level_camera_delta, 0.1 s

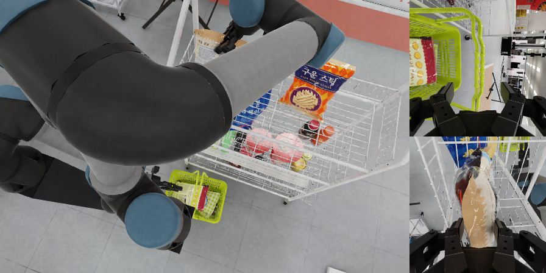R 52 640 525, -49 86 11, -34 -7 -94, 42. L -138 1360 188, 91 36 -19, 35 -93 -7, 68. Camera 1710, 0 94 33, 100 0 0

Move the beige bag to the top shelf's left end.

R500500501501500500466 L500500500500500500501
